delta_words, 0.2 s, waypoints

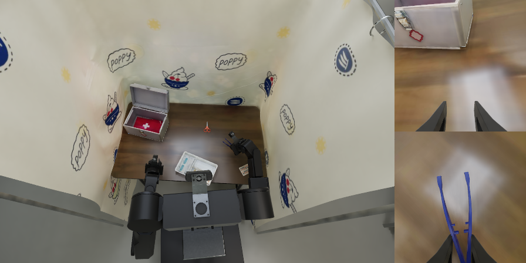R 222 1227 554, -34 87 37, 76 2 65, 17. L -255 1199 452, -4 52 85, 98 18 -6, 29. Camera 1296, 0 88 48, 100 0 0

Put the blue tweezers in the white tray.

R left 31 up 8 near 22 tipaway 3 ccw 2 tipleft 1 close 3 L right 2 down 1 near 3 cw 1 open 1
